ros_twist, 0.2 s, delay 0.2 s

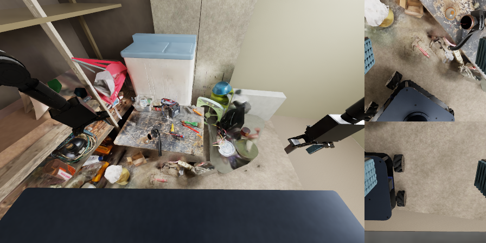R 352 -492 461, 0 2 -100, 0 -100 -2, 84. L 468 402 459, 28 1 -96, 62 -77 17, 84. Base. Camera 109 -2 923, 66 0 -75, 1 -100 0

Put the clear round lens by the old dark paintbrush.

right_twist: {linear: {x: 0.000, y: 0.000, z: 0.000}, angular: {x: 0.00, y: 0.00, z: 0.00}}
right_gripper: {position: 0.084}
left_twist: {linear: {x: 0.000, y: 0.000, z: 0.000}, angular: {x: 0.00, y: 0.00, z: 0.00}}
left_gripper: {position: 0.084}
cmd_vel: {linear: {x: 0.048, y: -0.007}, angular: {z: -0.08}}
